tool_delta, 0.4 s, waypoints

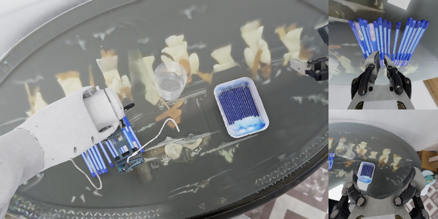R 328 757 366, -39 57 73, 88 -2 48, 126. L -144 998 222, -1 100 1, -87 0 -49, 9. Camera 1029, 0 96 28, 100 0 0

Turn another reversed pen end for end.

L503453500501500499498
